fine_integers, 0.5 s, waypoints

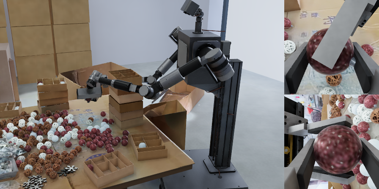R 690 -107 176, 34 91 -23, 5 -26 -96, 37. L 692 -104 176, 13 -78 -61, -99 -16 0, 36. Camera 531 1773 881, -10 -93 -34, -99 11 0
69039,-10717,17572,-18094,2041,-3544,3664,69153,-10388,17561,18323,-15542,8962,3610

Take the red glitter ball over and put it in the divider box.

69039,-10717,17572,-18094,2041,-3544,6972,69185,-10379,17560,18323,-15542,8962,3173
